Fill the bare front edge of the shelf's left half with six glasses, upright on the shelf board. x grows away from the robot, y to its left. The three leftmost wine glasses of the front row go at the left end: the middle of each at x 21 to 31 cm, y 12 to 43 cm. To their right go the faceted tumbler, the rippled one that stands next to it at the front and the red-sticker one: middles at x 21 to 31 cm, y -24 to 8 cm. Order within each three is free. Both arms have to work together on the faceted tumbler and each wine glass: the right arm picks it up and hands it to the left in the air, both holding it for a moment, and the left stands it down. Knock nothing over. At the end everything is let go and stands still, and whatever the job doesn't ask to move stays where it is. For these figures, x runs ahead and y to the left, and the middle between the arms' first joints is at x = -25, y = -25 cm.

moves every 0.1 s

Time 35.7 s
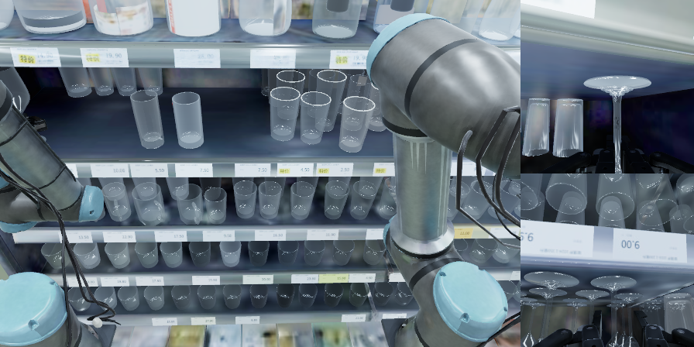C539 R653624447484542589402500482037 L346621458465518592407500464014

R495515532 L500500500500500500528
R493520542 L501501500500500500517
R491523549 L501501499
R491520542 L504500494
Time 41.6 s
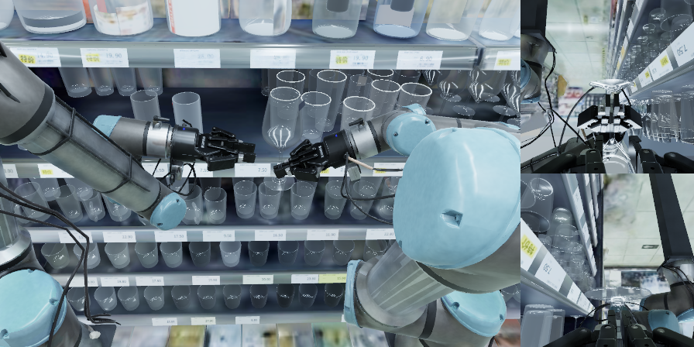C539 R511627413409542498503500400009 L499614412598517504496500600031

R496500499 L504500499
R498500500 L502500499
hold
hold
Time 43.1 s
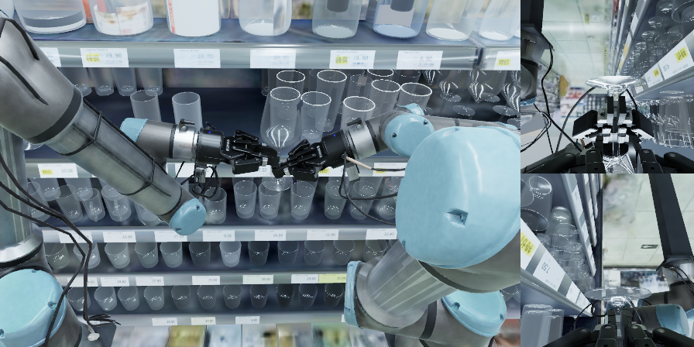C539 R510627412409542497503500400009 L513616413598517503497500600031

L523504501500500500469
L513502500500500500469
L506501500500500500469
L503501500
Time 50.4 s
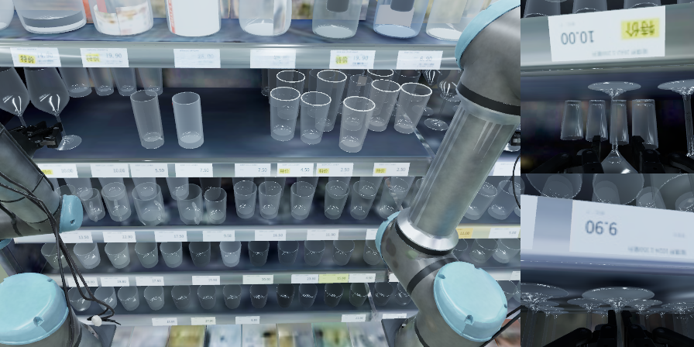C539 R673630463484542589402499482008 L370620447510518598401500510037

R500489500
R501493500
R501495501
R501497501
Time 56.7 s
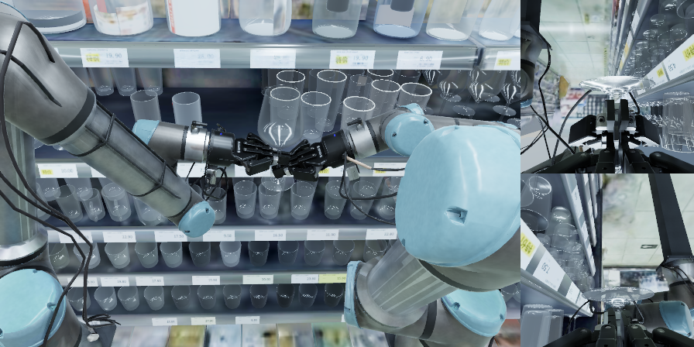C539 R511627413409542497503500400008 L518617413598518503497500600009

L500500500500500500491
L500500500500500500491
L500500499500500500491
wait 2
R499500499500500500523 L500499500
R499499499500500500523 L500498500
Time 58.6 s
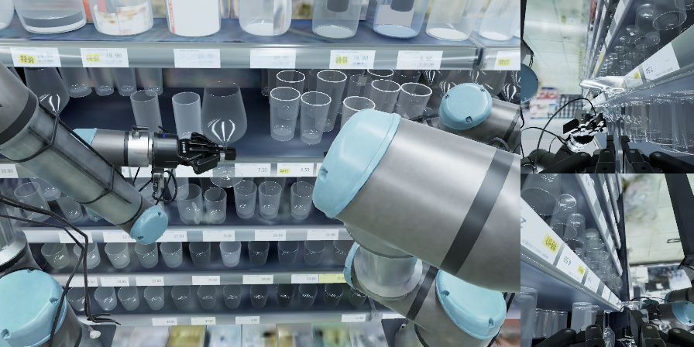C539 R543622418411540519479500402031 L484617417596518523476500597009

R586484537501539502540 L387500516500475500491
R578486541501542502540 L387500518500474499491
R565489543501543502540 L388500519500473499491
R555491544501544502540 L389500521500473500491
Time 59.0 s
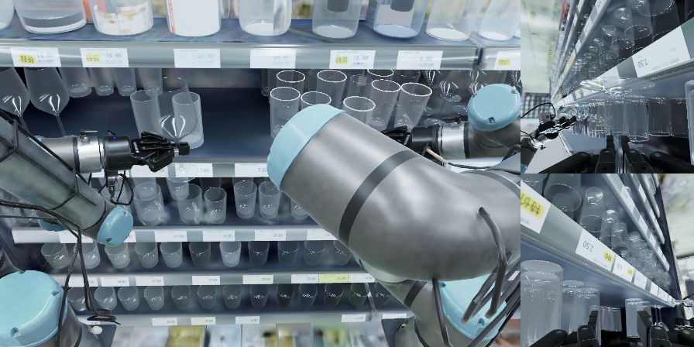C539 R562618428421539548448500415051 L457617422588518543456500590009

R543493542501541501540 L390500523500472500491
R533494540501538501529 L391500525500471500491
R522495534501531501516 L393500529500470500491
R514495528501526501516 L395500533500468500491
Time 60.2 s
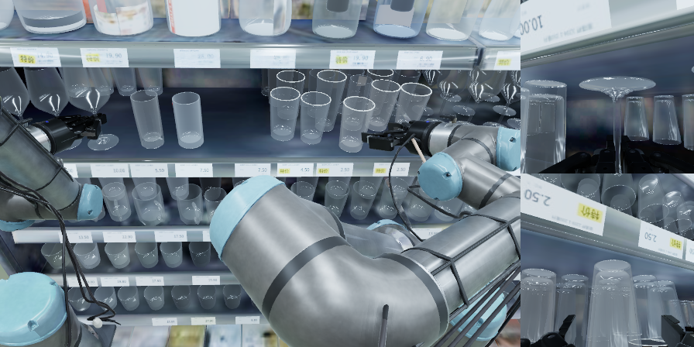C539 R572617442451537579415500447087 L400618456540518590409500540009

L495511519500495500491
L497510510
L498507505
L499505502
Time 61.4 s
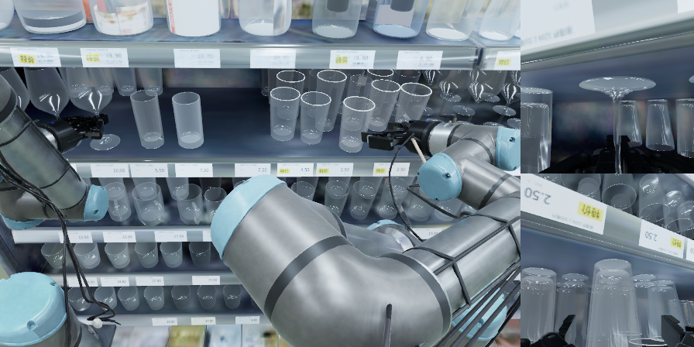C539 R572617443451537579415500447087 L399621460537518591407500537014

R490509517 L500500500500500500528
R486512523 L500500499500500500517
R483514527
R481515529 L498500493
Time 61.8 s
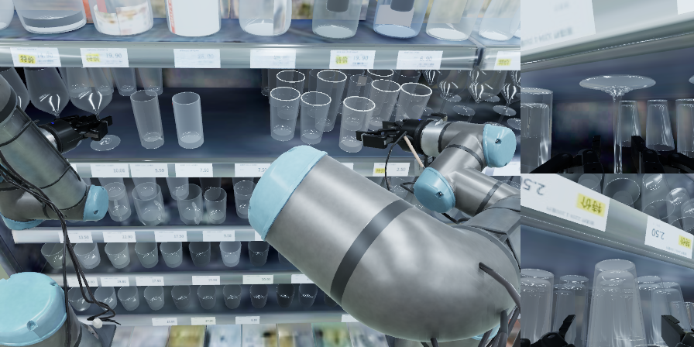C539 R570619448451537579415500447087 L399621460537518591407500537037

R479516530 L495499488
R479516530 L487497472499500500500
R479516529 L480496458497500501500
R483513524 L471496444493500503500
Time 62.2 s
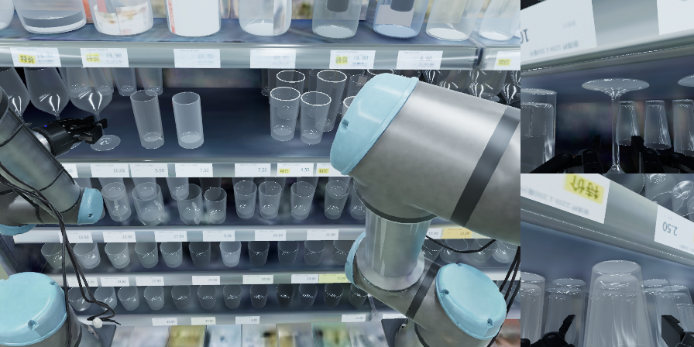C539 R565623455451537579415500447087 L396621454536519591407500537037

R487510518 L464496435490500504500
R492507511500500500460 L464496437488500505500
R495504506500500500460 L466497441487500505500
R498502502500500500460 L474498455490501504500
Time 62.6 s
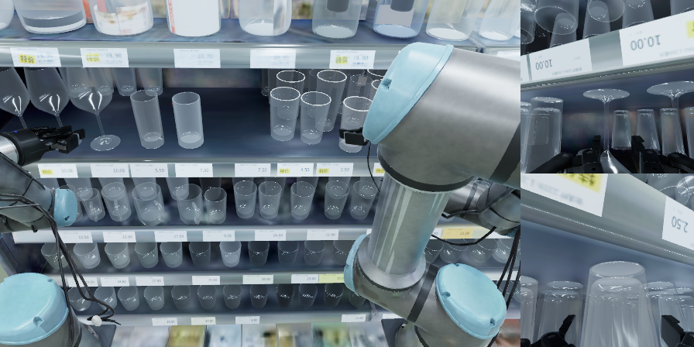C539 R563624458451537579415500447081 L387620439535529589407500537037

L482499468492501503500
R499496500500500500460 L489499480495501502500
R499492500500500500460 L494499489
R499488500500500500460 L497499494
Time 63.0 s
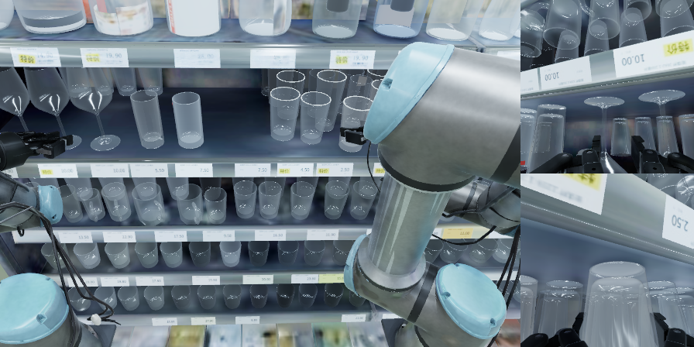C539 R562624459451537579415500447069 L384620433535534587407500538037

R500486500500500500460 L498499497
R500488500
R500492500
R500495500
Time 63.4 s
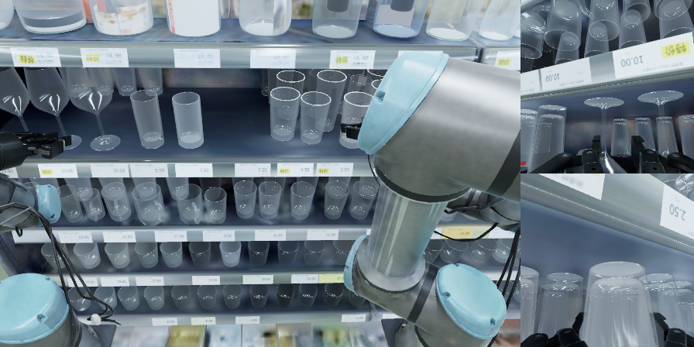C539 R562621459451537579415500447069 L384620433535535587407500538037

R500497500
hold
hold
hold
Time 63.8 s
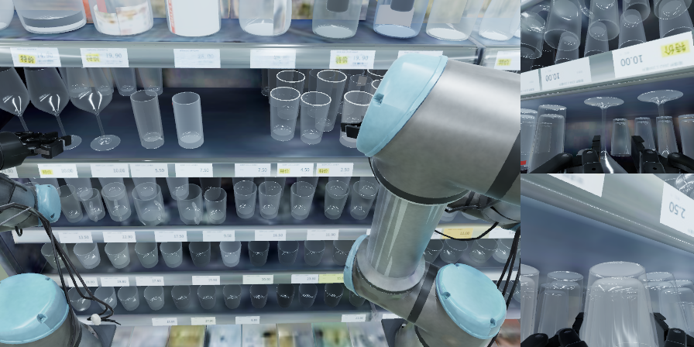C539 R562621459451537579415500447069 L384619433535535587407500538036

hold
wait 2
R499500496
R499500493
R490500477
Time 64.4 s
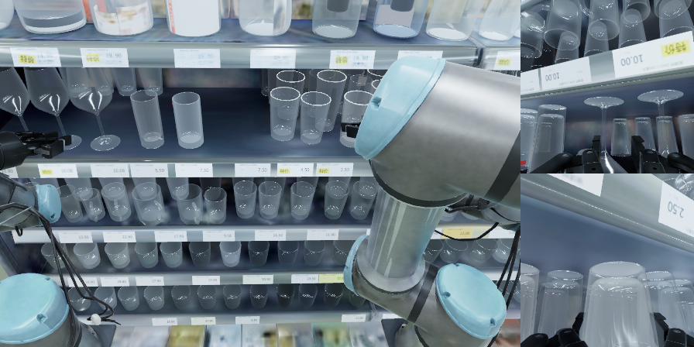C539 R562620458451537579415500447069 L384619433535535587407500538036

R481500463
R455500459
R431501461
R410502471
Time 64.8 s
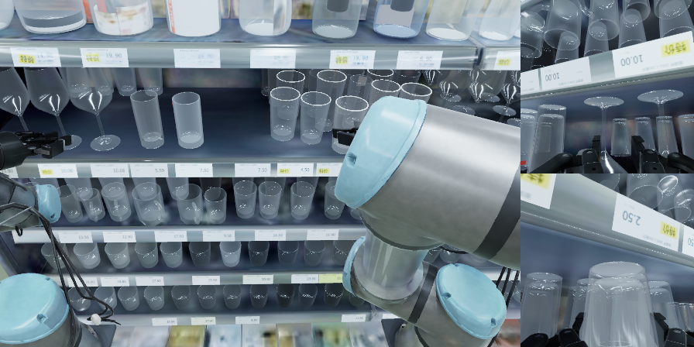C539 R553620449451538578415500447069 L384619433535535587407500538036

R397501479
R390500489
R386498496
R383497504
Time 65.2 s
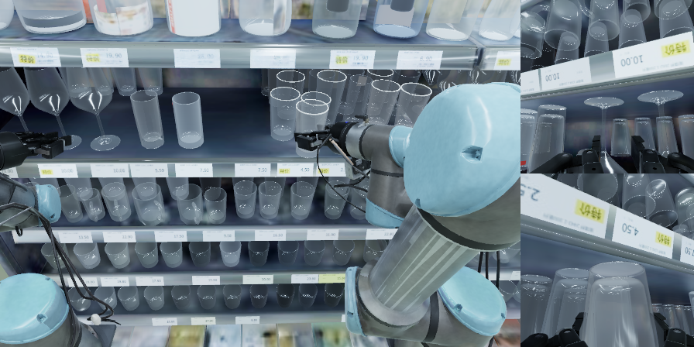C539 R528621446451539578415501447069 L384620433535535587407500538036

R382498508
R382499516
R383500523
R394501533
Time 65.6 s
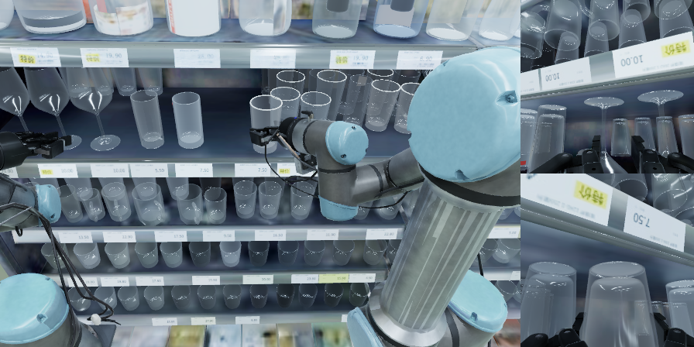C539 R500620450451538578415500447069 L384619433535535587407500538036

R404502542
R426505540
R445509535
R465512524
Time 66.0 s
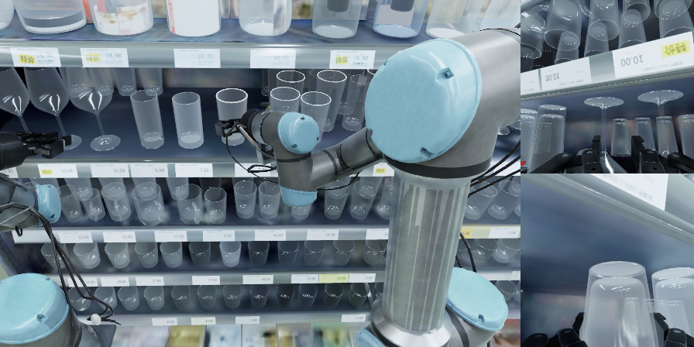C539 R481621460451537579415500447069 L384619433535535587407500538036

R480513515
R490512508
R495509504
R498506501500500500519
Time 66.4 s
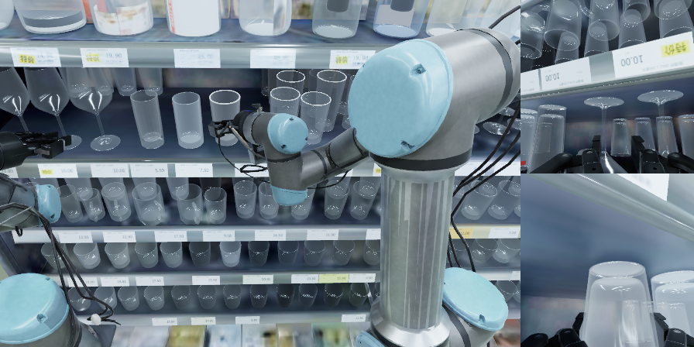C539 R477624462451538578415500447069 L384619433535535587407500538036

R499505500500500500519
R499503500500500500519
R499502500500500500519
R500502500500500500517
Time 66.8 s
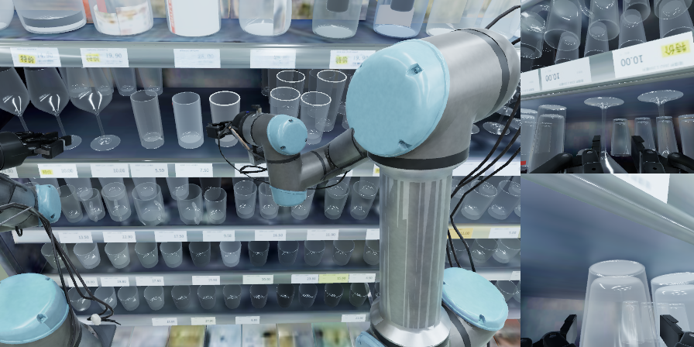C539 R477624463451537579415500447086 L384619433535535587407500538036

R500502500
R502501497
R504499494
R513494479
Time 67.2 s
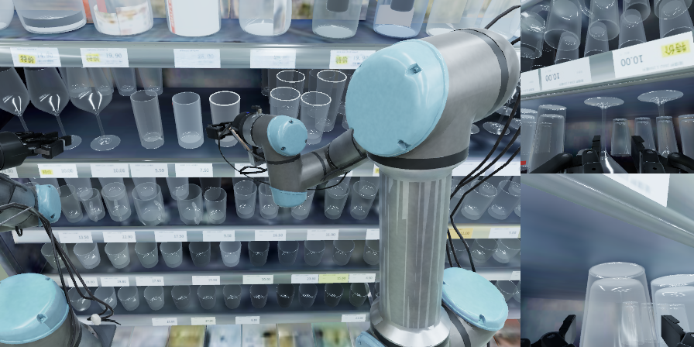C539 R478625462451538578415500447087 L384619433535535587407500538036

R521488466
R532481449
R540476436
R543475432
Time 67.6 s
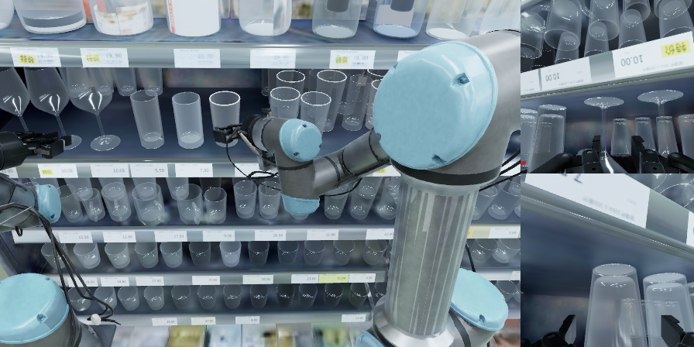C539 R484620451451537579415500447087 L384619433535535587407500538036

R543476432
R534482446
R525487460
R516493475
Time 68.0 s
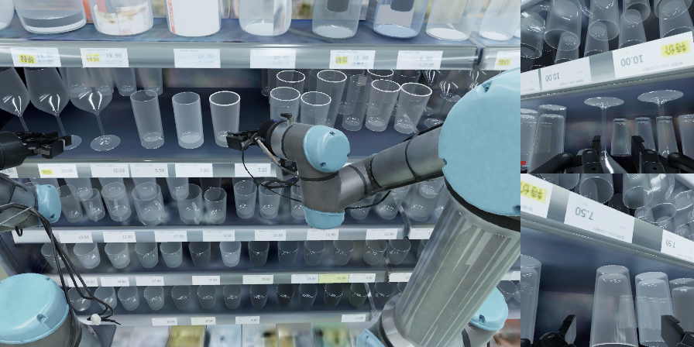C539 R493615438451537579415500447087 L384619433535535587407500538036

R509496486
R505498492
R503499496
R501500498
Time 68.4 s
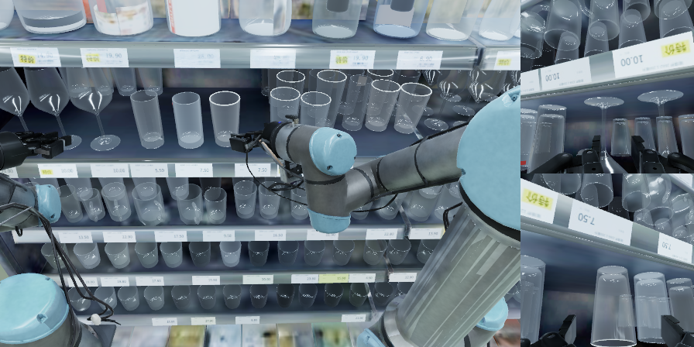C539 R494615435451537579415500447087 L384619433535535587407500538036

hold
hold
hold
hold
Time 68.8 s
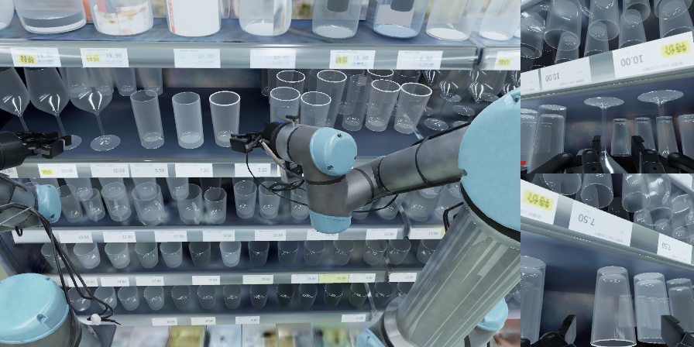C539 R494615435451537579415500447087 L384619433535535587407500538036

hold
hold
hold
hold
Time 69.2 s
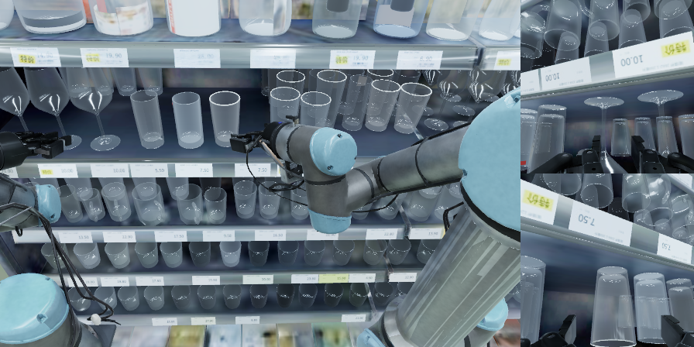C539 R494615435451537578415500447087 L384619433535535587407500538036

hold
hold
hold
hold
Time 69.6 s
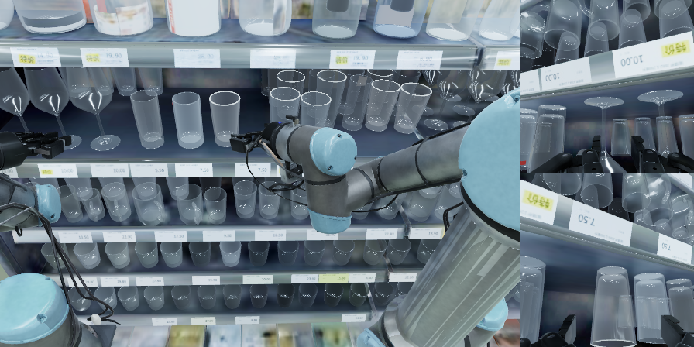C539 R494615435451538578415500447087 L384619433535535587407500538036

done
